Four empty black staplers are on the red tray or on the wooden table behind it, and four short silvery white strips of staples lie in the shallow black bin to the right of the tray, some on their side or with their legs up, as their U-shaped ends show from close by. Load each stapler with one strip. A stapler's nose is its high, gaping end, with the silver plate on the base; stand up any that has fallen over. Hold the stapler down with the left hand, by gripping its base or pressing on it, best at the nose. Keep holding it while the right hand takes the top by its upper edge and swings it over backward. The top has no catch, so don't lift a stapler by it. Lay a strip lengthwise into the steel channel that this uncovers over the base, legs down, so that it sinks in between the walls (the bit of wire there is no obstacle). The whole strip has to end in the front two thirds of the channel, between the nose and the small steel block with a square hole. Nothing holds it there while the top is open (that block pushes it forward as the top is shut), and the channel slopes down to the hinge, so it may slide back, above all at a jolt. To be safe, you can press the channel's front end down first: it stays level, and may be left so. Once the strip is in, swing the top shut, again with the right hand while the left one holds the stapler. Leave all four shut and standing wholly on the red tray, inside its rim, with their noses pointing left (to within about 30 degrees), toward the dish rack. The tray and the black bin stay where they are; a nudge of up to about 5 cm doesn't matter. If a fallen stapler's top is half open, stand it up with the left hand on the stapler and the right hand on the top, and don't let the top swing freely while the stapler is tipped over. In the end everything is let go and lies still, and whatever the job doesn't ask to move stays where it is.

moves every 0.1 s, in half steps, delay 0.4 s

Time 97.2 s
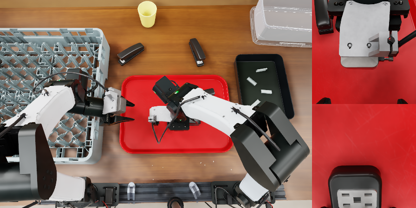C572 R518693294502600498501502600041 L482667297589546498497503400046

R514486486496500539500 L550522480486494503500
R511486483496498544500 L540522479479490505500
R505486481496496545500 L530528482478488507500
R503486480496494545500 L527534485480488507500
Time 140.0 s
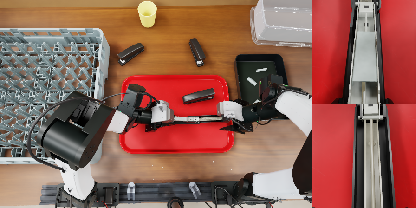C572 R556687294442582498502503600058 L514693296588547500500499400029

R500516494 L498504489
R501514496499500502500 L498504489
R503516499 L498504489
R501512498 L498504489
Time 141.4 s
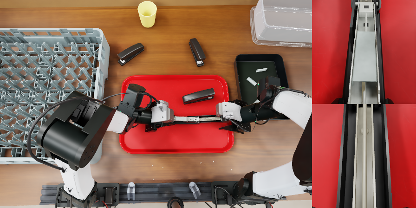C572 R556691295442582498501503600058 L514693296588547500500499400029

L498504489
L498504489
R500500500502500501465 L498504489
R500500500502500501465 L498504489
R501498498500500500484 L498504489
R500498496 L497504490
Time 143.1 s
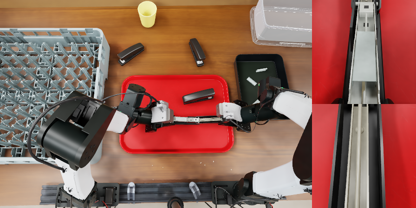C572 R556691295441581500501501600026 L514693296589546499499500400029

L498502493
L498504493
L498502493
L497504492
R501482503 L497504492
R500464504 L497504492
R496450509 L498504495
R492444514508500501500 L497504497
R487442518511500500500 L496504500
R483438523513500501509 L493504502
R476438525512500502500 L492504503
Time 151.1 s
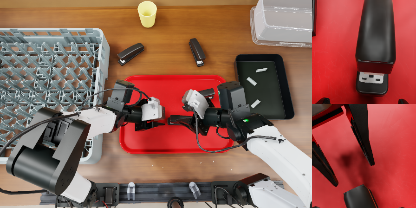C572 R518671296428565524545518588052 L504686297583555504504500400047

R526490538482564495500 L514420486507512475500
R525484542484564496500 L515418484507512475500
R523476547488564498500 L515418484507512475500
R523470552491564496500 L513424482507512475500
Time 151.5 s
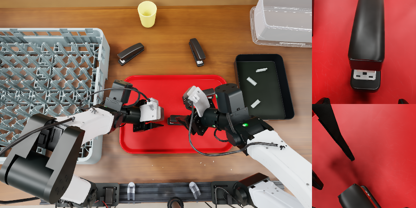C572 R520671297436570532564526572058 L503684295583556503504500400047

R523470552491564496500 L513430482507512475500
R523474552491566496500 L513438477505512474500
R526480550491566496500 L513440477504512474500
R527482549491566496500 L512440475504512474500
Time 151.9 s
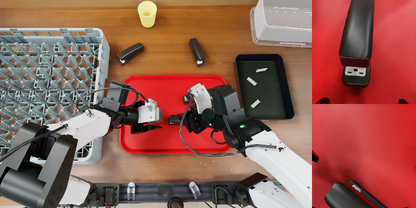C572 R522672300449577539583531547058 L501681292582557502504498400047

R527480549491566496500 L514440475504512474500
R526478550493566497500 L514438475504512474500
R526478550493566495500 L513438477504512472500
R527478549495564496500 L516440480504510472500
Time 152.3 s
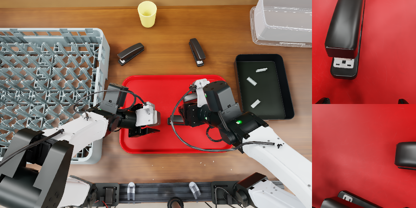C572 R524672303460582542592532524058 L499682289581559500504495400047

R525478548495564496500 L517442483507510471500
R525478548495564496500 L518444486507510471500
R525478548497564497500 L519444488509512471500
R525480548497564497500 L522444491509512469500
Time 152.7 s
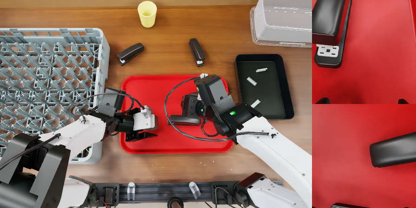C572 R527672306475587542595530495058 L497683286580559498503492400047

R525480546497564497500 L522446493509512469500
R525480546498562495500 L522448493509510469500
R525480546498562495500 L523448496509510469500
R527482547498564495500 L524450494509510469500
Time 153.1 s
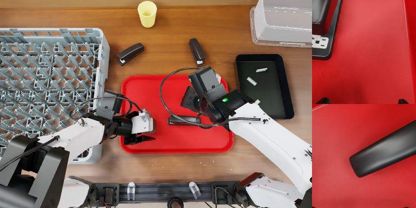C572 R529672309489592538591525466058 L496684283580560497503491400047

R527484547498564495500 L523450496509510469500
R530486546498564495500 L522450498509510469500
R534488547500564494500 L523448500509510469500
R532490544498562493500 L525448501511510470500
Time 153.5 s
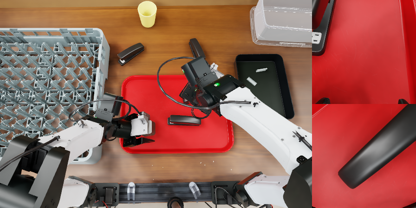C572 R531672312500596529580518442058 L496685282580559497502492400047

R533492542497562490500 L525448501509510469500
R530496539499558491500 L525450501509512471500
R528500538501556492500 L525450501509512471500
R527498531503546493500 L526448504509510471500
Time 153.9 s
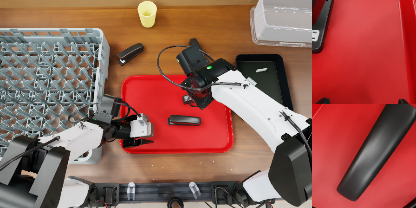C572 R533672315509598519561510422058 L495686281581559498502494400047

R525498524501542492500 L526448504509510471500
R524496516501542492500 L525448501507510471500
R521496512501540492500 L525450501507510471500
R518494513504530495500 L523454500506510472500
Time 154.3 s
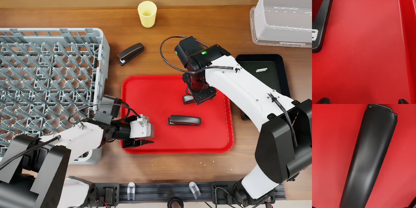C572 R535674317515599508539501408058 L495686281581559498501496400047

R514492518506520496500 L519460496504508478500
R514492520508514497500 L517462496501508479500
R514492520508510495500 L517464496501506481500
R514492520507508494500 L516466497503506482500
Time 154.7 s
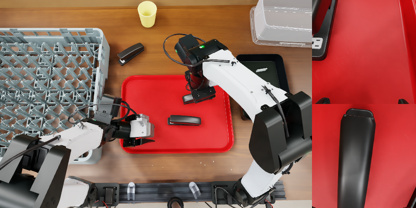C572 R536675316518598502527497404058 L496685282583555499500498400047

R514492520507508494500 L511472498503506486500
R513494518507506494500 L508480497500504489500
R513496511504504495500 L505488498
R510498508 L502494501
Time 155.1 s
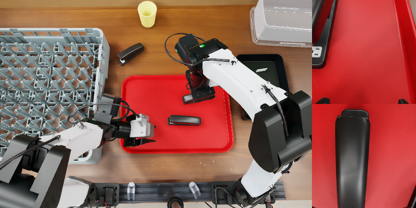C572 R536675317518598502523497403058 L497683282586551498498499400047

R507498505
hold
hold
hold
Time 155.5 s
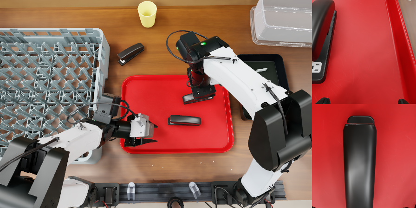C572 R537674319519598503520499402058 L498680281588547496496499400047

hold
R505526491495500507500
R513552483491502514500
R513550477488502510500
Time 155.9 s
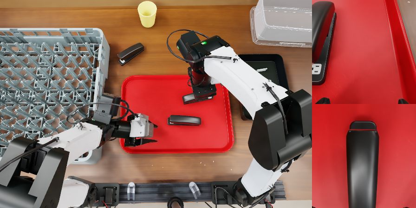C572 R538674319520598503520499402058 L498680281588547496496499400047

R505554470485500516500
R491556478489496524500
R492548476488496519500
R488544474487494518500
R481544478488492519500
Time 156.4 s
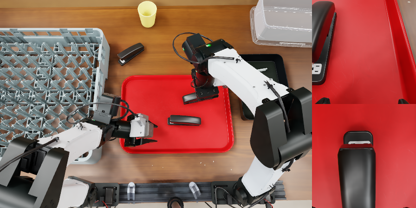C572 R540679319516599502517499401058 L498680281588547496496499400047

R483546477488494519500
R487544474487494517500
R488530474489494513500
R488526481492494510500
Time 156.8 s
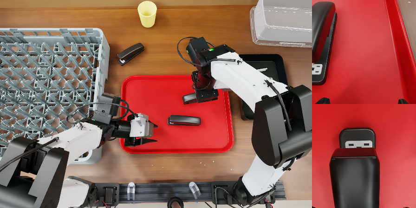C572 R539685319508600501518499402058 L498680282588547496496499400047

R490526488497496507500
R492528488497496507500
R492530486495496507500
R492528486495496507500
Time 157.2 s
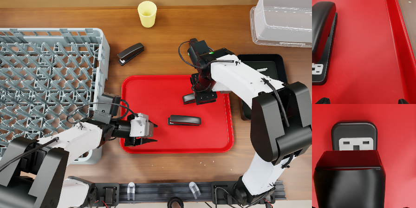C572 R538689318503600499519498402058 L498680282588547497496499400047

R493524485496496505500
R494518481494496504500
R497516480494498504500
R495516479494498504500
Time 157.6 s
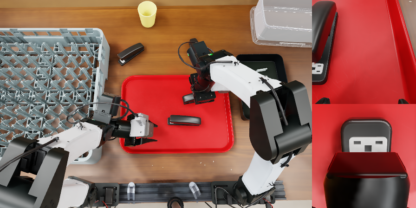C572 R537691320502600501519501402058 L498680282588547497497499400047

R495516479494496504500
R496514481494496504500
R495508485494496504500
R495504492
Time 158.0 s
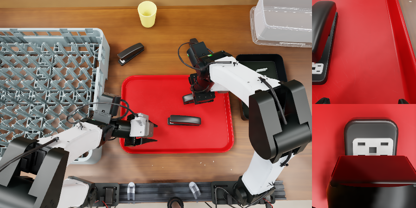C572 R537692320502600501519501402058 L498680282588547497497499400047

R496504494
R500504496
hold
hold
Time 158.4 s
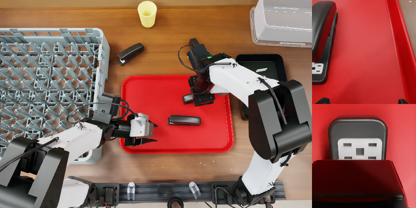C572 R537693318500600499520499402058 L498680282588547497497499400047

hold
hold
R500500500500502500460 L497470501506500500500
R500500500500502500460 L496440500511498498500
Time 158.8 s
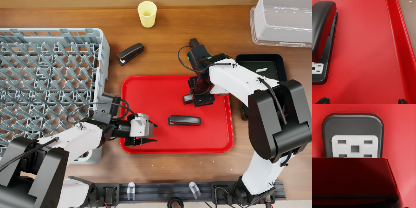C572 R537694317500600498521498402058 L498680282588547497497499400047

R500500500500502500464 L495426509521498495500
R498470506504500501473 L488440493514498497500
R496440509506500502473 L480466469500498500500
R494424517509500504473 L480478462497498501500
R491408524515488506490 L488488474
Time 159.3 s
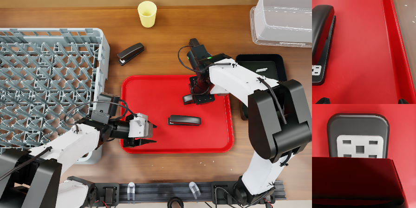C572 R537694317500600498521498402029 L497672281588547499498502400047

R489394528519474507490 L493502480
R492394521517460506490 L494510481
R493400519517450506490 L495512479
R494406515517444506490 L494514476496502500500
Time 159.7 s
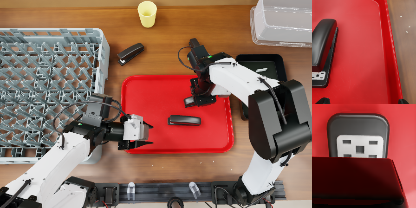C572 R538691315501600494521494403029 L495667278588548501499502400047

R496406511517442506490 L494514476494502500500
R496404509517442506490 L494514476
R496404509519442507490 L496512477
R496406505519440507490 L497512475
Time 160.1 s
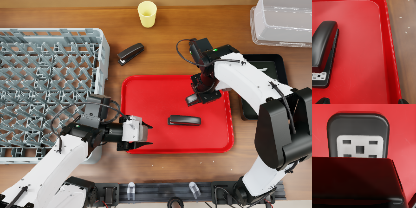C572 R538680313501600493544494411029 L494667277588548501500502400047

R496408500517440506490 L497512475
R492410493515438506490 L495512474
R492414488515438506490 L494512476
R488420481514438508490 L496510477
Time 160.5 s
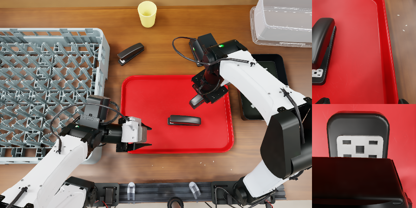C572 R539673311501600494565495424029 L494668277588548500500502400047

R484424475514438508490 L496510477
R482430470514438508490 L497510475494504498500
R479436464514438508490 L497512475494504498500
R480448456512438507490 L497510475496504499500
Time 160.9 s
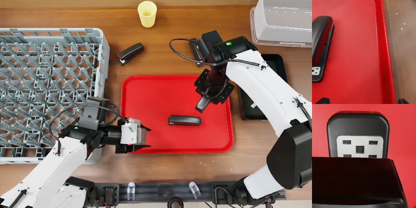C572 R540665307502600493583495445029 L493668276587548500500502400047

R481458448509438505490 L497510475
R483468444506440502490 L497510475
R483472444506440502490 L496510477495502496500
R483476444505440504490 L497510475495502496500
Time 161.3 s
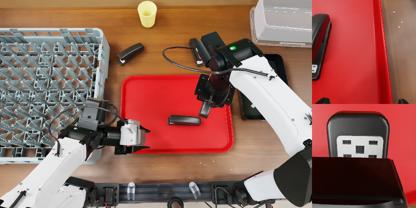C572 R538658301500600496596499472029 L492669275587549500499501400047

R484480445505442504490 L498510476495502496500
R484484445505442504490 L499508474495502496500
R484490445505442504490 L499508474495502496500
R483496449505442504490 L497508475495502496500
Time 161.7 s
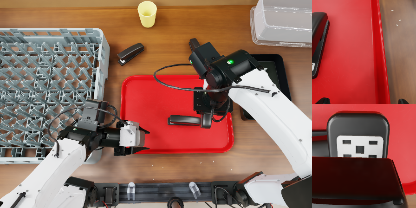C572 R535657292501600495600499501029 L492669274587549500499501400047

R484502451505444504490 L497508475493502497500
R485510460503444503490 L498508476495504496500
R485516466505446504490 L500508478497504497500
R485524477504446506490 L501508479498504495500
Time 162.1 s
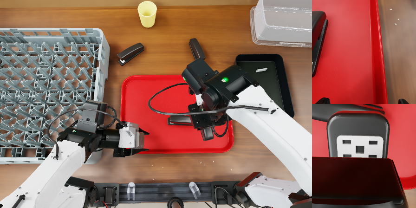C572 R533658283503600494595499530029 L491669273587549500499501400047

R486526482504446506490 L500508478495502496500
R486530491504444506490 L500508478495502496500
R487532495504444506490 L499506480497502497500
R489534500502442505490 L500508478495502496500
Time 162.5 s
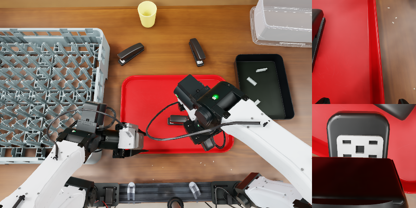C572 R531665277505600493582500557029 L491670272587550499499500400047

R489538502501440503490 L500506483
R490542505499440502490 L500502489
R490542503499438502490 L500500494
R490540503501438503490 L500500496501502498500
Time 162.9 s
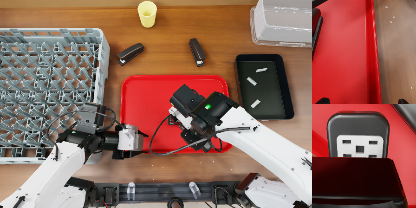C572 R529671276503600495567502574029 L491670271587549498498499400047

R490540505501438503490 L500502496
R492542503502438501490 L500502496
R493542502500440500490 L500504496
R496526500500454500490 L499502497
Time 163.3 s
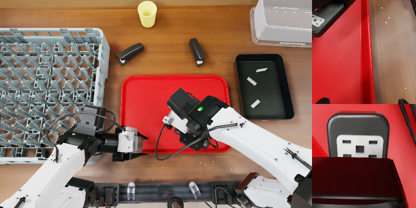C572 R528681278503600495541503591029 L491671269588548497498499400047

R491516507503464503490 L499502497
R484512513509470505490
R484510513509476505490
R492510505506482502490 L499502497
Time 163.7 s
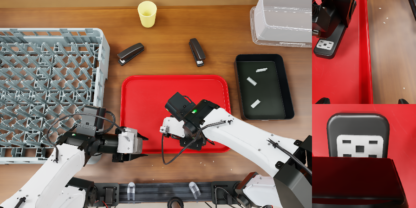C572 R528688278504600494519505598029 L491671269588548497497499400047

R495508502504488501490
R496508500502492501490
R495506502 L499500497
R495506502 L499502497502500501500
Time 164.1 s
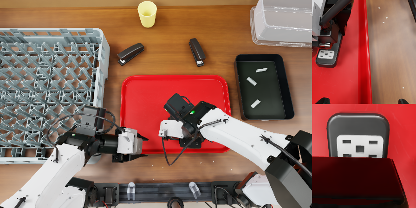C572 R526691280501600497508503600029 L491671269588548497497498400047

R495506502
R496504500
R497504503 L500500500
R495500502
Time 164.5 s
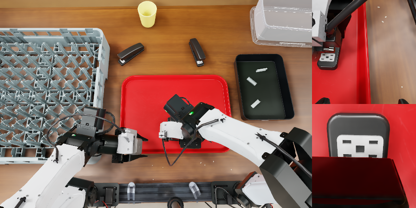C572 R526693280502600497505503600029 L491671268588548497497498400047

hold
hold
hold
R497498501503498499514
